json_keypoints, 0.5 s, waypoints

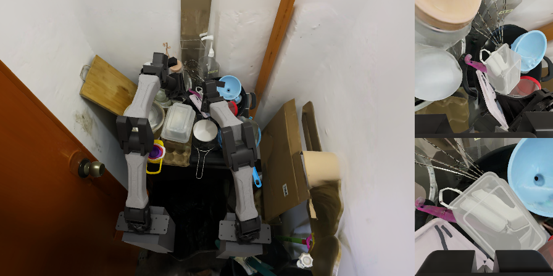R 539 -8 114, 68 12 -72, 0 -99 -16, 0. L 517 94 206, 43 -46 -77, -4 -87 50, 30. Camera -130 -50 992, 50 3 -87, 8 -100 2
{"right": {"points": [456.9, -22.4, 200.2, 538.9, 1.7, 115.4, 539.0, -18.1, 112.2]}, "left": {"points": [465.2, 149.0, 299.2, 516.4, 72.0, 218.8, 518.3, 115.4, 194.0]}}

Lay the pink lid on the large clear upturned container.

{"right": {"points": [457.0, -22.2, 200.3, 539.0, 1.7, 115.4, 539.0, -18.1, 112.2]}, "left": {"points": [476.4, 127.9, 307.4, 536.6, 59.5, 225.3, 523.5, 99.9, 197.7]}}
